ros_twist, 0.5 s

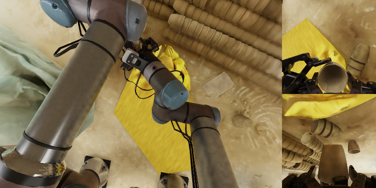R 627 87 181, 61 61 -50, -70 71 0, 77. L 624 82 184, -33 -32 -89, 81 38 -44, 66. Camera 425 -35 744, 2 9 -100, 17 -98 -9

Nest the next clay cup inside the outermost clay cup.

right_twist: {linear: {x: -0.028, y: -0.029, z: 0.023}, angular: {x: 0.00, y: 0.00, z: 0.00}}
right_gripper: {position: 0.077}
left_twist: {linear: {x: 0.028, y: 0.029, z: -0.022}, angular: {x: 0.00, y: 0.00, z: 0.00}}
left_gripper: {position: 0.065}
